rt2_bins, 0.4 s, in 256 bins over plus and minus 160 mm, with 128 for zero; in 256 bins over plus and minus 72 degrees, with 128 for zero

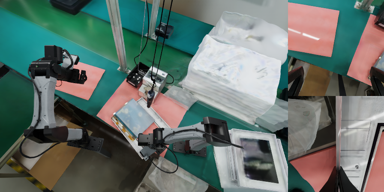R -6 -112 25, -1 -2 -100, 72 69 -2, 3. L 275 333 299, 46 -4 -89, -11 -99 -1, 98. Camera -160 -35 974, 46 1 -89, 6 -100 2

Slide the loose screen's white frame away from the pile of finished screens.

0 158 150 128 128 128 143 255 128 128 128 128 128 128 0
